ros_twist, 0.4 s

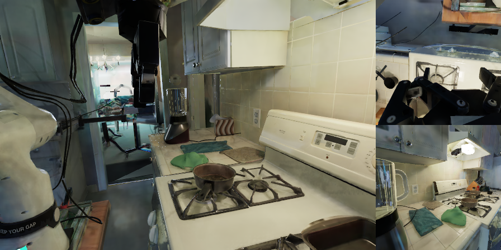R 297 -206 367, -11 -20 -97, -10 98 -19, 83. Camera 288 -536 402, 24 95 -21, 97 -25 -5

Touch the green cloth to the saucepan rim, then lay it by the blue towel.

twist: {linear: {x: 0.038, y: 0.080, z: -0.046}, angular: {x: 0.11, y: -0.04, z: 0.14}}
gripper: {position: 0.050}
